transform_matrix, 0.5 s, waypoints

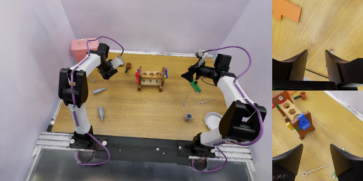R 397 -241 203, 60 70 -38, 76 -65 0, 69. L 425 256 90, 34 -18 -92, -83 -51 -20, 44. Camera -171 36 843, 54 2 -84, 6 -100 2
right matrix: 0.249 0.756 0.605 0.397 0.282 -0.654 0.702 -0.241 0.927 -0.004 -0.376 0.203; gripper: 0.069
left matrix: 0.436 -0.834 0.338 0.425 -0.839 -0.513 -0.184 0.256 0.327 -0.203 -0.923 0.090; gripper: 0.044

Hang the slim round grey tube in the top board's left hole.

right matrix: 0.247 0.757 0.605 0.397 0.285 -0.654 0.701 -0.241 0.926 -0.001 -0.377 0.203; gripper: 0.070
left matrix: 0.502 -0.857 0.114 0.358 -0.851 -0.513 -0.111 0.306 0.154 -0.041 -0.987 0.081
